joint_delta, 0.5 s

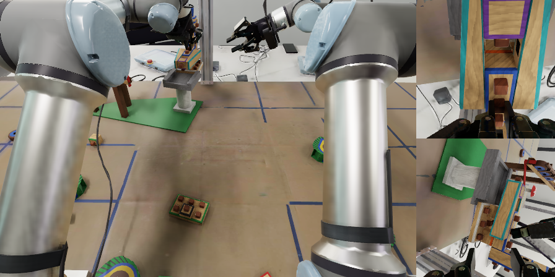R joints 84 -38 46 -97 -29 166, 860 -107 250, 9 87 -49, -17 50 85, 43. L joints -102 -139 -47 -54 92 179, 887 64 234, 48 -8 -87, 18 98 1, 13. Camera -67 -31 587, 74 2 -67, 2 -100 -1

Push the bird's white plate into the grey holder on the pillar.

R500500500500500500501 L499510483507498504487
